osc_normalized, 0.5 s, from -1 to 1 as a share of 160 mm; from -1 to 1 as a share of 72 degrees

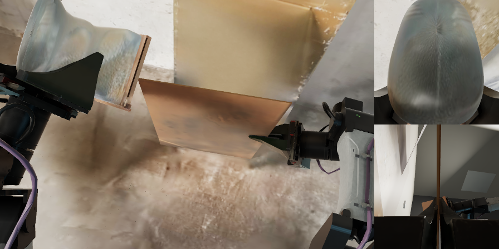R 362 -63 248, -5 95 -32, -98 -11 -17, 2. L 279 221 540, 95 -12 28, -25 -81 52, 62. Camera 3 -18 1029, 40 12 -91, 28 -96 0

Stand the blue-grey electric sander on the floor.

[0.000, 0.000, 0.000, 0.000, 0.000, 0.000, 1.00, 0.036, 0.054, -0.216, -0.423, 0.012, -0.058, 0.49]
